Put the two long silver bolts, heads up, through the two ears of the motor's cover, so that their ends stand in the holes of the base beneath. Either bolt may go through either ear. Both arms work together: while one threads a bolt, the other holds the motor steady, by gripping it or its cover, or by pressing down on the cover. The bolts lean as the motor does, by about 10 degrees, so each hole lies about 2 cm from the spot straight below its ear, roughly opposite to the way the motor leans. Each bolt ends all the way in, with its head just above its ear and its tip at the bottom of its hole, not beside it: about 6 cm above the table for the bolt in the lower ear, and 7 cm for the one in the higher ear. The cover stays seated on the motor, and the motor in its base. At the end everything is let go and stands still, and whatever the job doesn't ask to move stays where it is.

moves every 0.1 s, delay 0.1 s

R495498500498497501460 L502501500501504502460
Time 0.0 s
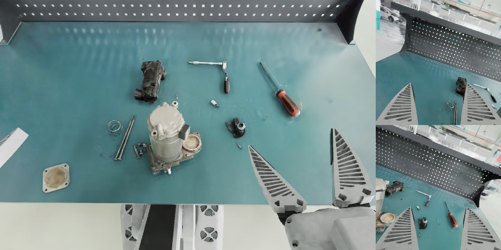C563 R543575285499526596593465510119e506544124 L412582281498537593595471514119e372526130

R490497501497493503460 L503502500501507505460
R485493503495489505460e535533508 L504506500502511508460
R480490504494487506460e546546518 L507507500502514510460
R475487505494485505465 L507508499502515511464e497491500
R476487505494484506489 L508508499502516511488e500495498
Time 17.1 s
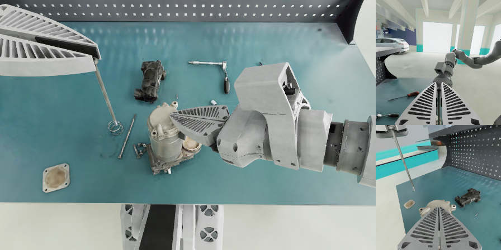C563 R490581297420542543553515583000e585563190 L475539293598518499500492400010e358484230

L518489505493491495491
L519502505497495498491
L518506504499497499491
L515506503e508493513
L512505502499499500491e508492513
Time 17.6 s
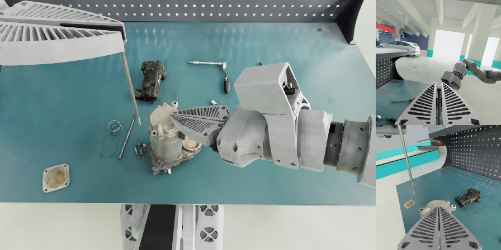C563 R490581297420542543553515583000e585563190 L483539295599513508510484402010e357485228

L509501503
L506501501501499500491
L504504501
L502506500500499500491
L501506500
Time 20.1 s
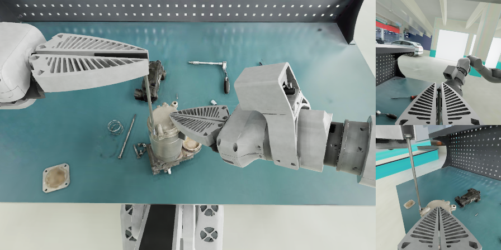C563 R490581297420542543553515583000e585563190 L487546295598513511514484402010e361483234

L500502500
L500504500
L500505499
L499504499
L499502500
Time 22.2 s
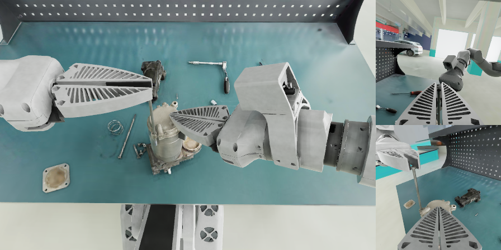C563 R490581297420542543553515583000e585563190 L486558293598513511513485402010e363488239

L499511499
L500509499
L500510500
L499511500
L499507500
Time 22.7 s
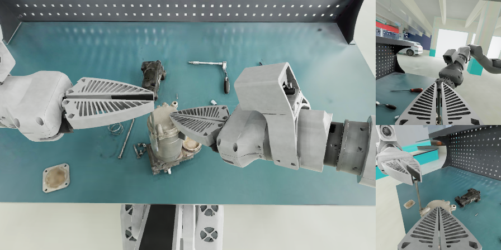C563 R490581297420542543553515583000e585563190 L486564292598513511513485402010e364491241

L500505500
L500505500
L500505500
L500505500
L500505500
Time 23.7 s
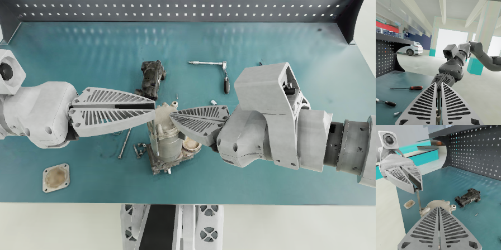C563 R490581297420542543553515583000e585563190 L486568292598513511513485402010e365494243

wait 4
L499505499
L499510499
L499513498
L499513498
L499512498
L499512498
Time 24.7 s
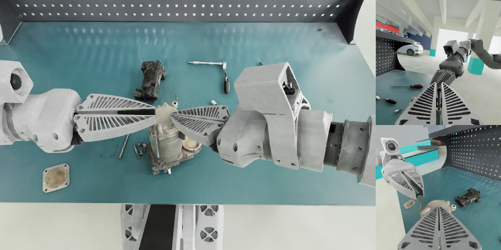C563 R490581297420542543553515583000e585563190 L485573291598513512514485402010e366497244

L500507498
L500506499
L500506499
L499507499
L499505499
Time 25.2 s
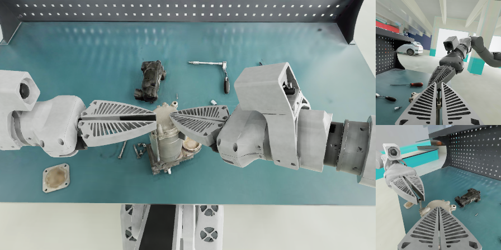C563 R490581297420542543553515583000e585563190 L485576291598513512514485402010e367499246

L500504499
L500504499
L500505499
L500506499
L500504499e498505498
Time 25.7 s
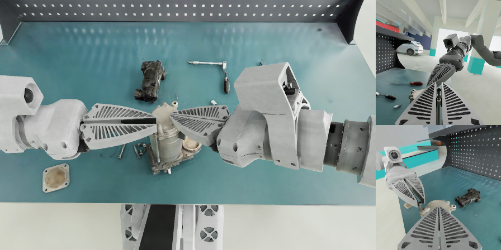C563 R490581297420542543553515583000e585563190 L485578290598513512514485402010e367501246

Le497503497
L499502499
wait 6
L499501499
L499502499
L499503500
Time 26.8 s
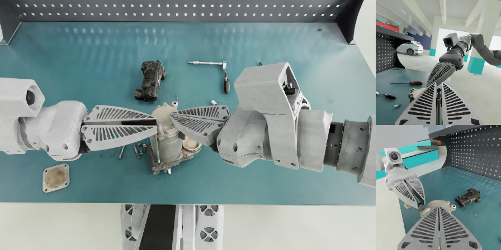C563 R490581297420542543553515583000e585563190 L485579290598513511513485402010e367502246

L499503500
L500503500
L500503500
L500503500
L500502501
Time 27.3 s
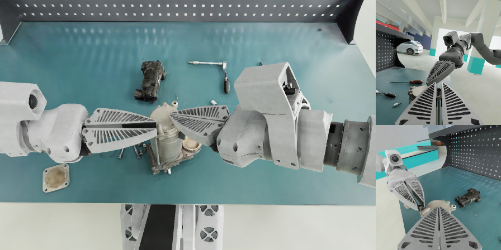C563 R490581297420542543553515583000e585563190 L484581290598514511513485402010e367503246

L500503501
L499503501
L499503500
L500500500
hold
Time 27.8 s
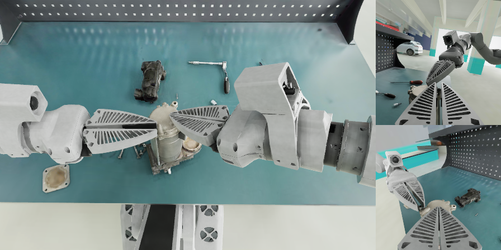C563 R490581297420542543553515583000e585563190 L485581290598513511513485402010e367503246

hold
hold
hold
L500499501
L500498501
L499499502
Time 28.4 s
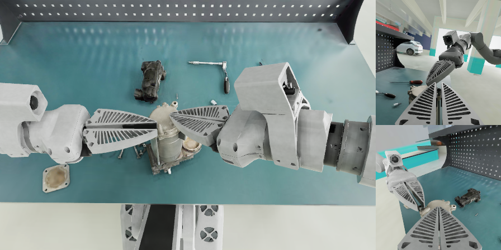C563 R490581297420542543553515583000e585563190 L485581290598513511513485402010e367503246

L499499503
L499500502
L500499502
L500499502
L500499502
L500499502
L500499502
L500499502
hold
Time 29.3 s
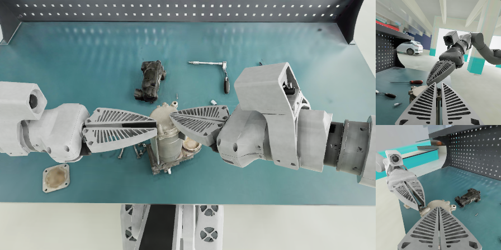C563 R490581297420542543553515583000e585563190 L484581290598514511513485402010e367503246

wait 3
L500501500
L500502500
L500503499
L500503499
L500503499
L500502499
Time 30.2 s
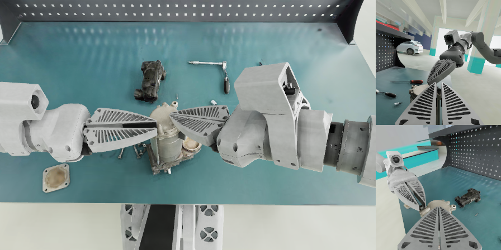C563 R490581297420542543553515583000e585563190 L484582290598514511513485402010e368503247

L500502499
L500503499
L500502499
hold
hold
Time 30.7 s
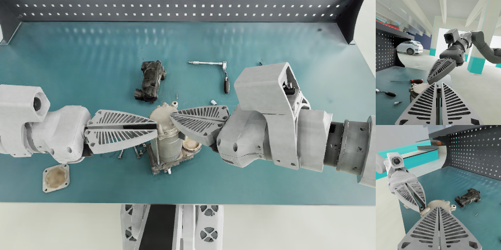C563 R490581297420542543553515583000e585563190 L484583290598514511513485402010e368504247

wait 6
L500501499
L500501500500500500514
L500501500500500500512
L500500500500500500510
hold
hold
hold
L491493500
L483485500
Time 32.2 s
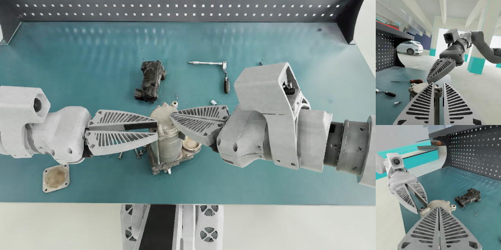C563 R490581297420542543553515583000e585563190 L484583290598513511513485402020e367504246

L473485501
L466488501
L466491502501500500500
L473498503505505504506
L479505502509510508506
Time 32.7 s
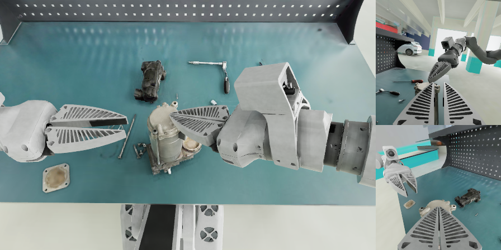C563 R490581297420542543553515583000e585563190 L470577289599514509511487401022e362500239

L487509502511513509500
L492510502512513509500
L494512500511514509500
L495512500511514509500
L495513500511513509500e512496513
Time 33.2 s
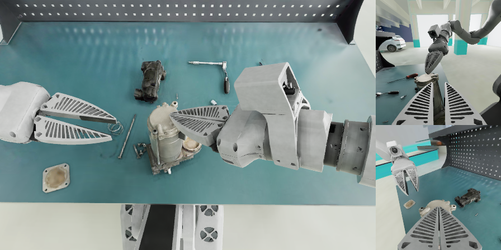C563 R490581297420542543553515583000e585563190 L464581291595529491489507401025e367496246

L495512499511513509500e512495512
L494513499511513509500
L495512500511514509500
L495511501511514509500
L495512501511514509500
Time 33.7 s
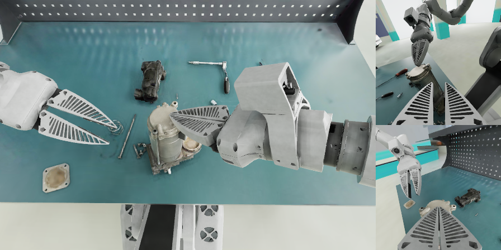C563 R490581297420542543553515583000e585563190 L462587291585547477464522410025e374493252

L495511501512514509500
L494512501512514509500
L495511503512513509500
L496512503511513509500
L496511503511513508500
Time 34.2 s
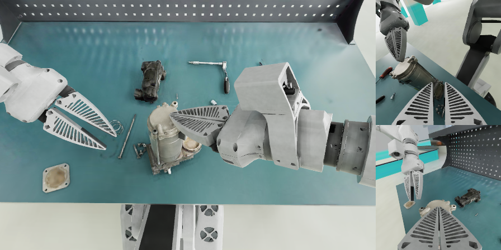C563 R490581297420542543553515583000e585563190 L459593292569566470439531428025e381489257

L496512502511513508500
L496512502511513509500
L496512502511514509500
L496513502512514509500
L496514502512513508500
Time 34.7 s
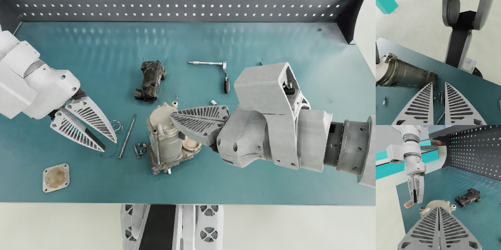C563 R490581297420542543553515583000e585563190 L457600293550582470418532452025e388483260

L497513502511513508500
L496514502511513509500
L497515502511513509500
L497515502511513509500
L496515501511513508500
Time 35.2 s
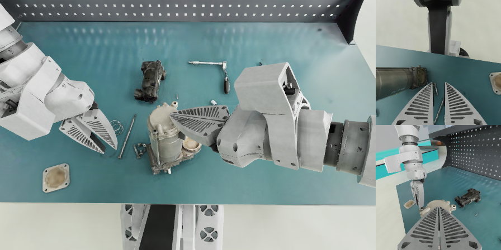C563 R490581297420542543553515583000e585563190 L454608293529593479405525479025e392477260

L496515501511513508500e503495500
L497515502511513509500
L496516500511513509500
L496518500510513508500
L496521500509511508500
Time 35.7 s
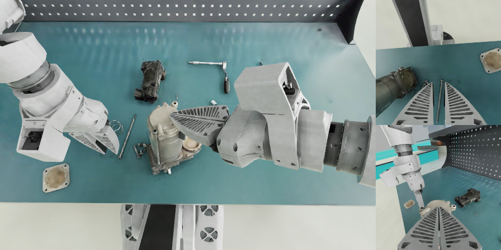C563 R490581297420542543553515583000e585563190 L453616294511599494401511507025e396475260

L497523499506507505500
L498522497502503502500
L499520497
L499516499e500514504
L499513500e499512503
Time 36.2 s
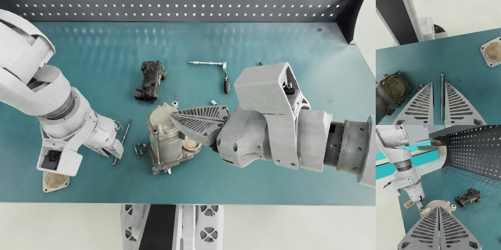C563 R490581297420542543553515583000e585563190 L453626294505600501402505517025e399478263

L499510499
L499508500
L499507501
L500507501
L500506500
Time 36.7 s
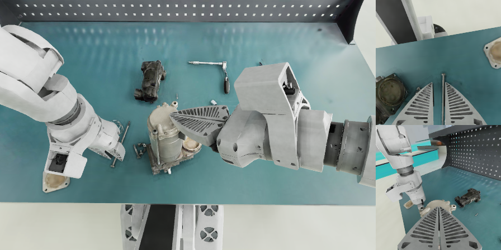C563 R490581297420542543553515583000e585563190 L452630293505600501401505516025e399482264

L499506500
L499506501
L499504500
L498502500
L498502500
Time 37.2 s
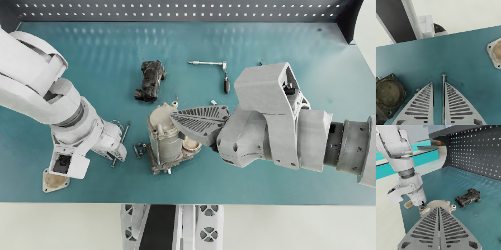C563 R490581297420542543553515583000e585563190 L453632294505600501401505516025e399483264

L499502500
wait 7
L496499494500501501500
L493499489
L494498491
L494499493
L494500494
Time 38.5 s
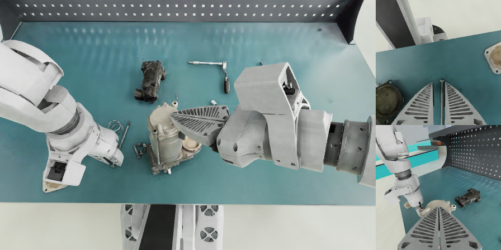C563 R490581297420542543553515583000e585563190 L451632290504600500402504517025e398483264

L495501494
L496500495
L497499497
L498501499
L498503499
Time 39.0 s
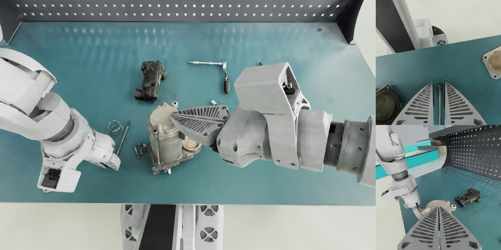C563 R490581297420542543553515583000e585563190 L449633288504600501402504517025e396483263

L498504497
L498504496
L499502497
L500501498
hold
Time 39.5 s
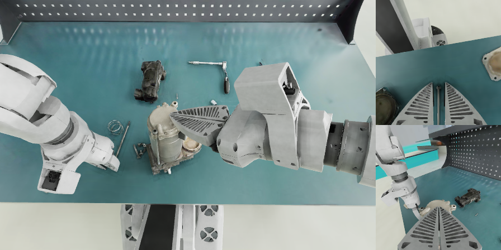C563 R490581297420542543553515583000e585563190 L448634287504600501402504517025e395484263

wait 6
L500501500
L500502500
hold
L499502501
L499502501
hold
L500501501
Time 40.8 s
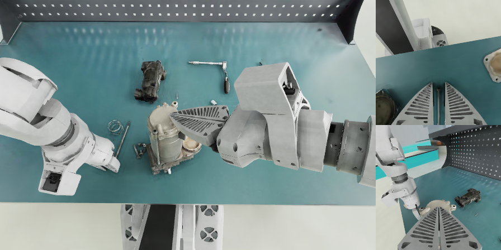C563 R490581297420542543553515583000e585563190 L448635286504600501402504517025e395484263

L500502501
L500502501
L500500500
hold
L500499500
L500498500
hold
L499499501500500500474
L499499500500500500474
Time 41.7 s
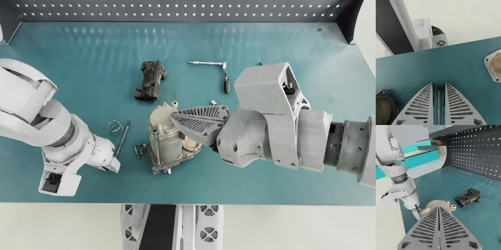C563 R490581297420542543553515583000e585563190 L448635286504600501402504517018e395484263

L499499500500500500491
L500499501500500500491
L500499501500500500491
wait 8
L500488500
L500475500
L504461503498497498491
L507453505495493495491
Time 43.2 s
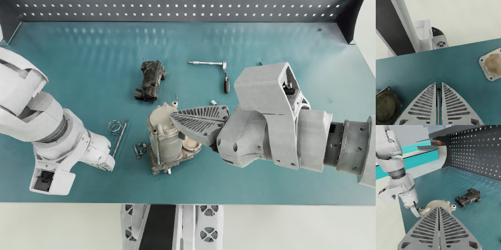C563 R490581297420542543553515583000e585563190 L448629286505600499401505516010e393480261

L508455509493489493491
L509459511492487491491e483493489
L509462511491487491491e484498491
L508464508491486491491
L509465508491486491491
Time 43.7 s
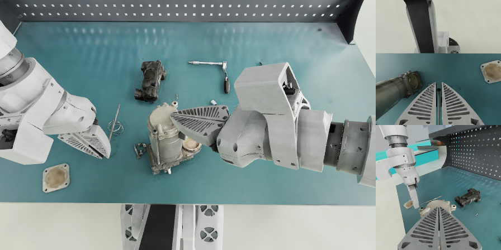C563 R490581297420542543553515583000e585563190 L453607289521597487402520494010e387474256

L510463509491487491491
L509464510491487491491
L509464509491487491491
L509465509491487491491
L509466508490487491491
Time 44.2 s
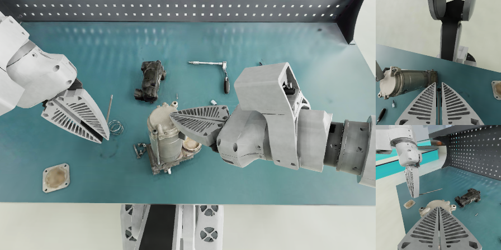C563 R490581297420542543553515583000e585563190 L459588293542588478412533466010e384473254

L509468508490486492491
L508470508490486492491
L508471508490486491491
L508473508490487491491
L508475508490487492491
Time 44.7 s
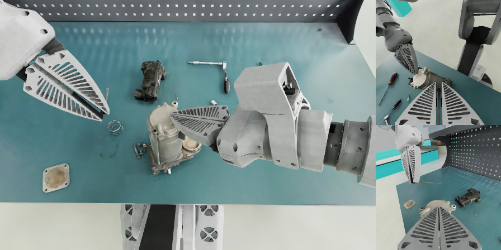C563 R490581297420542543553515583000e585563190 L465570298563573475432538438010e380474251

L509476508490486492491
L509477507489486491491
L510478506489487491491
L509481505489487492491
L510481505489487491491
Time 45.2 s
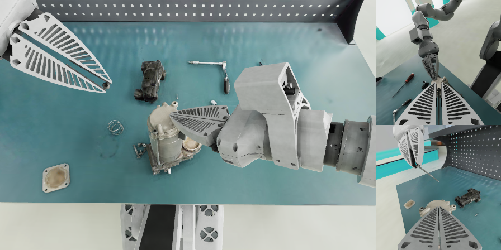C563 R490581297420542543553515583000e585563190 L469559301578559480453534419010e376475248

L511481507489487491491
L510483507489487491491
L510484506489487491491
L511485506489487491491
L511486506489487491491
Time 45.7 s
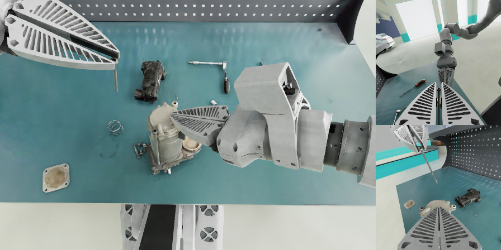C563 R490581297420542543553515583000e585563190 L475550305591541490479523405010e370477244

L511486506489487491491
L511486506489488491491
L511486505489488490491
L511487505489487490491
L511487505488487491491
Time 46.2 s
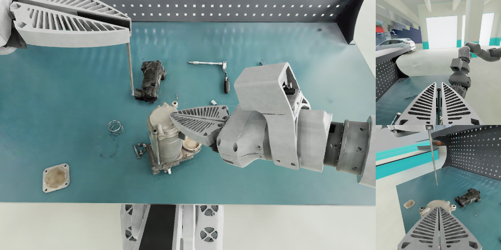C563 R490581297420542543553515583000e585563190 L481543308597524506505505400010e364480238

L515489507489488491491
L519492509490488491491
L521503507493492495491
L520510505497496498491
L518510504
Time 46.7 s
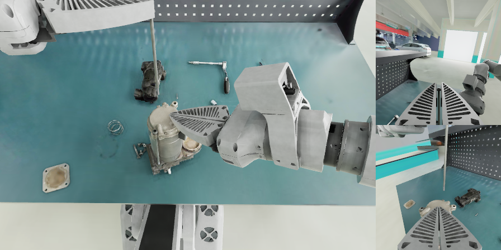C563 R490581297420542543553515583000e585563190 L489540313596514523524489404010e362482236

L515508502499499500491
L512507503
L509504501
L505506500500499500491
L503507500
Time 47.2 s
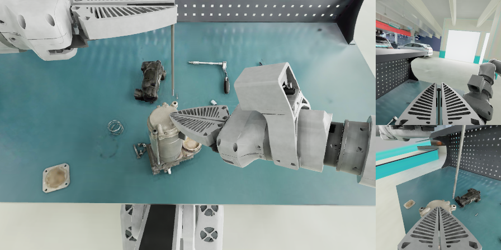C563 R490581297420542543553515583000e585563190 L494543315596514525527488404010e366483241

L503507497
L502508497500499500491
L502508498
L502507497
L502507497499500501491
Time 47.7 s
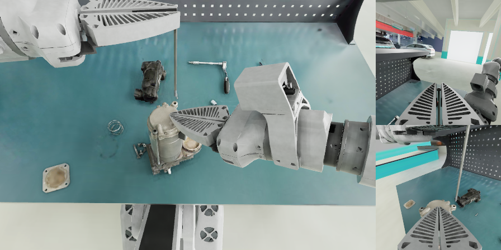C563 R490581297420542543553515583000e585563190 L495545315595513527529488405010e366484242

L501505498
L501504497
L501502497
L501502497
L501503498
L501503498
L500503498
L500503498
L500503498
L500503498
L500503498
L500502498
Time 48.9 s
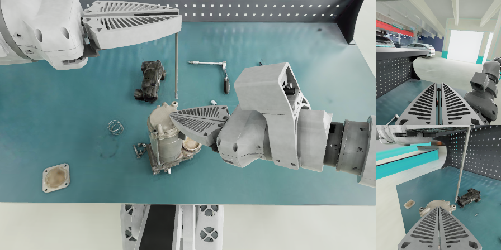C563 R490581297420542543553515583000e585563190 L496546315595514527529488405010e366485242

hold
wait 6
L500502500
L499504500
L499505501
L499504501
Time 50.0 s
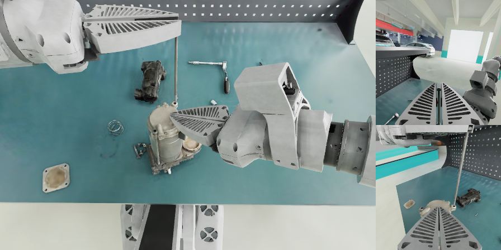C563 R490581297420542543553515583000e585563190 L495547314595515527529488405010e366485242

L500504500
L500504500
L499503501
L499504501
L500504501
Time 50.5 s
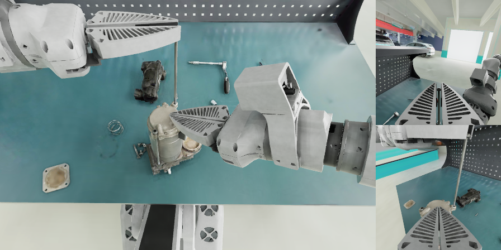C563 R490581297420542543553515583000e585563190 L495549314595515527529488405010e366486243

L500503501
L499503501
L499504501
L499503501
L500502501
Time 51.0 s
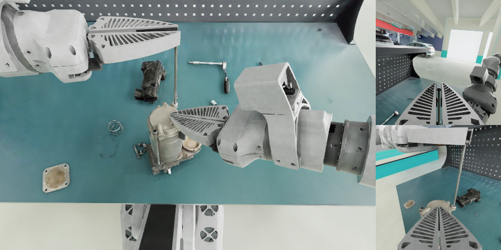C563 R490581297420542543553515583000e585563190 L495551314595515527529488405010e366487244

hold
hold
L500500502
L500500502
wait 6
L499506500
L499513499
L499517497
L499519496
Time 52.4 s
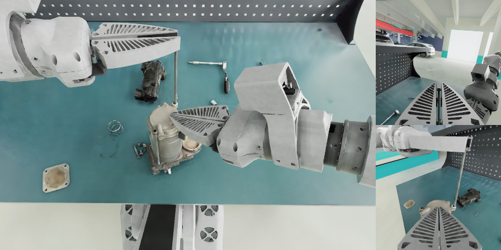C563 R490581297420542543553515583000e585563190 L495555314595514527529488405010e367489245

L499519497
L499519497
L499519497
L498519497
L499512497e498510500
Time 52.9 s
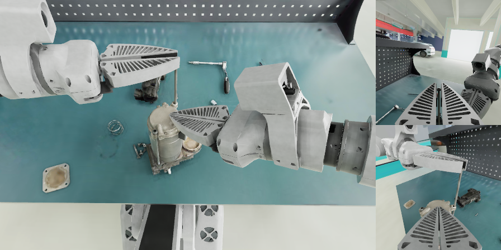C563 R490581297420542543553515583000e585563190 L494564313595514527529488405010e368494247

L499510497e498510499
L499512498
L499511499
L500506499
L500504499
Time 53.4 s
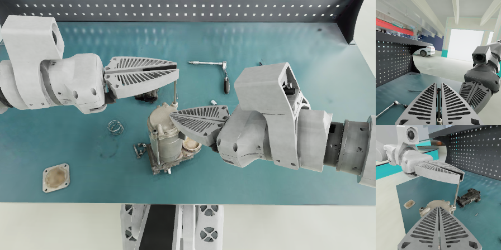C563 R490581297420542543553515583000e585563190 L494568312595515527529488405010e369498248

L500504499
L500505499
L500505499
L500505499
L500504499
